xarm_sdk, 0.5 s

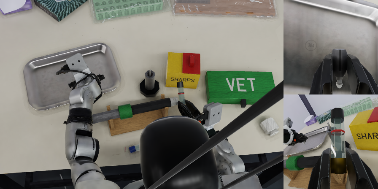R 292 -87 114, 91 42 -3, 37 -83 -42, 18. L 462 200 47, 73 14 -67, 34 -92 18, 17. Camera -104 74 908, 48 -5 -87, -11 -99 0
right.set_servo_cartesian([291.7, -87.4, 114.4, -93.6, -65.1, -61.7])
right.set_gripper_position(186)
left.set_servo_cartesian([461.8, 199.7, 46.7, 165.2, -46.3, 31.2])
left.set_gripper_position(174)

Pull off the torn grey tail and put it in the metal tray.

right.set_servo_cartesian([291.6, -87.2, 114.6, -93.6, -65.1, -61.7])
right.set_gripper_position(0)
left.set_servo_cartesian([461.8, 205.9, 25.7, 166.6, -47.4, 30.6])
left.set_gripper_position(0)
